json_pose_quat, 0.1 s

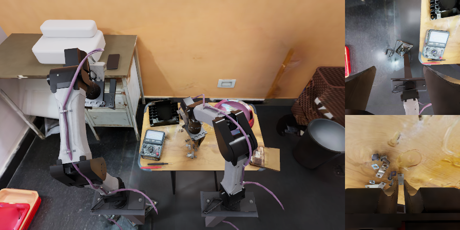R 261 -109 22, 2 1 -100, 48 -88 0, 9. L 273 269 312, 48 -1 -88, -3 -100 -1, 87. Camera -178 -24 905, 57 4 -82, 2 -100 -3
{"right": {"position": [0.261, -0.109, 0.022], "rotation": [0.001, -0.969, -0.246, -0.011], "gripper": 0.009}, "left": {"position": [0.273, 0.269, 0.312], "rotation": [0.001, 0.968, -0.015, 0.249], "gripper": 0.087}}

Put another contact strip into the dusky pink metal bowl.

{"right": {"position": [0.287, -0.132, 0.065], "rotation": [0.009, -0.969, -0.241, -0.054], "gripper": 0.000}}
